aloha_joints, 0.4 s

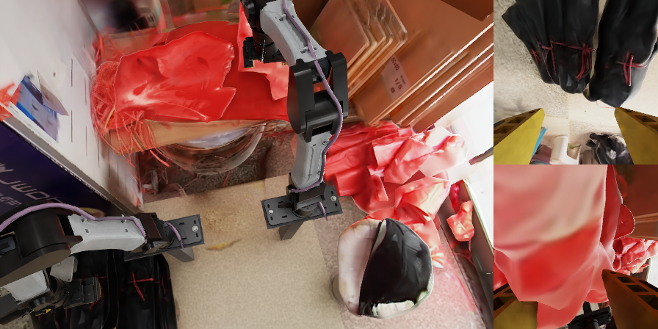R joints 7 104 93 -71 11 15, 372 -179 580, 17 -17 -97, -17 -97 14, 71. L joints 107 112 41 -11 -2 105, -92 467 339, -7 13 -99, 4 -99 -13, 94. Camera -198 11 1313, 37 -9 -93, -22 -98 0
[1.874, 1.954, 0.721, -0.190, -0.033, 1.831, 1.00, 0.118, 1.811, 1.630, -1.233, 0.190, 0.263, 0.75]

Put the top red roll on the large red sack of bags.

[1.834, 2.152, 0.596, 0.272, 0.040, 1.783, 1.00, 0.114, 1.855, 1.621, -1.290, 0.182, 0.268, 0.33]
